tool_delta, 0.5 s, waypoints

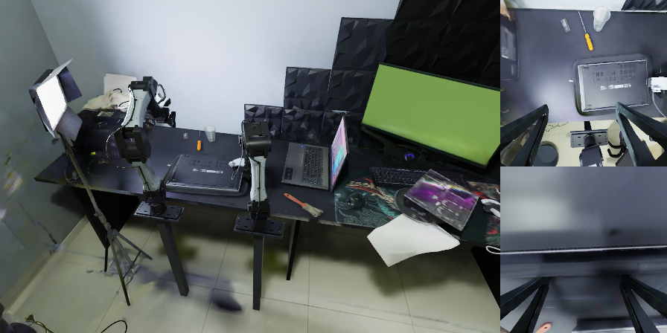R 10 942 1061, 7 100 3, 14 -4 99, 98. L -400 662 1109, 11 90 42, 98 -3 -18, 98. Camera 959, 0 64 77, 100 0 0

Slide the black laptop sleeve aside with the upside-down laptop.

R610512494500522498501 L500500500
